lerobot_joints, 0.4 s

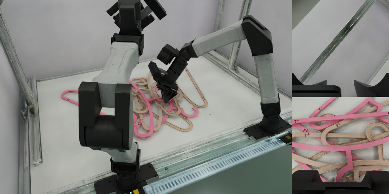R joints 43 112 81 -32 -15 -32, 305 6 35, 13 48 -87, 98 -21 3, 33. L joints -29 58 61 8 -9 52, 344 177 415, 92 -35 17, -10 -64 -76, 68. Camera -414 422 629, 75 -33 -58, -41 -91 0
{"right_j1.pos": 42.8, "right_j2.pos": 112.5, "right_j3.pos": 80.8, "right_j4.pos": -32.3, "right_j5.pos": -15.4, "right_j6.pos": -32.1, "right_grip.pos": 45, "left_j1.pos": -29.4, "left_j2.pos": 58.5, "left_j3.pos": 60.6, "left_j4.pos": 8.1, "left_j5.pos": -8.6, "left_j6.pos": 52.3, "left_grip.pos": 92}

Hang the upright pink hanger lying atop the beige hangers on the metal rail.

{"right_j1.pos": 43.2, "right_j2.pos": 113.6, "right_j3.pos": 80.5, "right_j4.pos": -31.9, "right_j5.pos": -15.3, "right_j6.pos": -31.0, "right_grip.pos": 45, "left_j1.pos": -29.4, "left_j2.pos": 58.5, "left_j3.pos": 60.6, "left_j4.pos": 8.1, "left_j5.pos": -8.6, "left_j6.pos": 52.3, "left_grip.pos": 93}
